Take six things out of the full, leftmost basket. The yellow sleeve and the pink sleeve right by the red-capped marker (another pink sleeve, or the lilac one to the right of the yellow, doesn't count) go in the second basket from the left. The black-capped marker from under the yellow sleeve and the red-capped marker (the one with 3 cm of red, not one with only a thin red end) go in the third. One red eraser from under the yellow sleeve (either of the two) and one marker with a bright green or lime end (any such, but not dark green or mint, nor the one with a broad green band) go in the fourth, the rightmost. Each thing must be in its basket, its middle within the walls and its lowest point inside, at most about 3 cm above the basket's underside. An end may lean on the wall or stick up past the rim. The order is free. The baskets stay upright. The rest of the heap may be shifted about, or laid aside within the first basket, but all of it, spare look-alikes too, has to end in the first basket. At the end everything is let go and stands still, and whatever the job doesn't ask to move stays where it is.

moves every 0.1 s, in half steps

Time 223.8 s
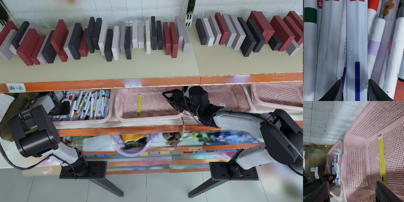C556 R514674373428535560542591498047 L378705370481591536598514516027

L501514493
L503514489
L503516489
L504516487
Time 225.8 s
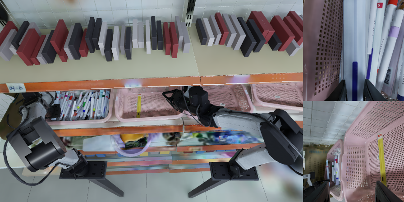C556 R514674373428535560542591498047 L372696362478587543597517516020

L497468514510504501490
L496470513510502501490
L497480509507502501490
L497492503
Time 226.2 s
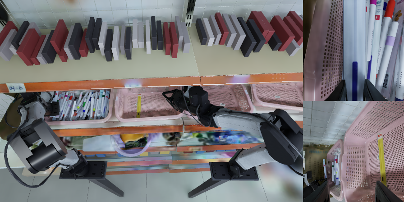C556 R514674373428535560542591498047 L372692364478585547597517515020

hold
hold
hold
hold
L497510503497508497490
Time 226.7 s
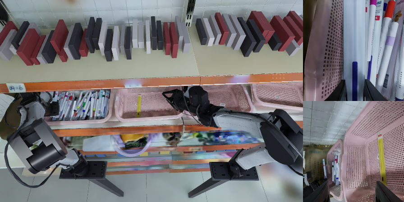C556 R514674373428535560542591498047 L372692364478585548598516515020

L497518506494516494490
L494534511487514499490
L496548513482508504490
L497548511482500510490
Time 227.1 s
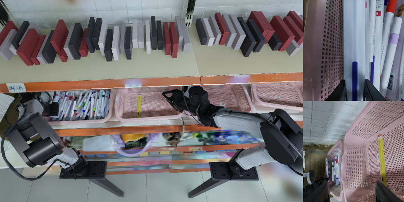C556 R514674373428535560542591498047 L371696365482588544598516509020

L493538513483494517490
L489524509489492514490
L489518503493490510490
L489514497496490504514
